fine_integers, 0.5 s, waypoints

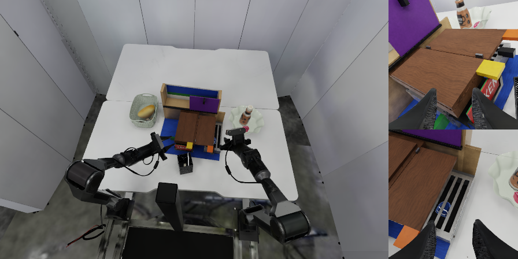R 318 -192 230, 72 25 -65, 33 -94 0, 32. L 301 95 182, 63 -70 -33, -77 -53 -34, 32. Camera -158 -44 1065, 52 3 -85, 9 -100 3
31837,-19168,23035,-26916,-4566,-12391,3175,30104,9451,18152,19474,-13456,16299,3186

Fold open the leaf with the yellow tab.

31833,-19163,23043,-26903,-4567,-12407,3220,30180,6631,17501,13349,-23089,16493,3262
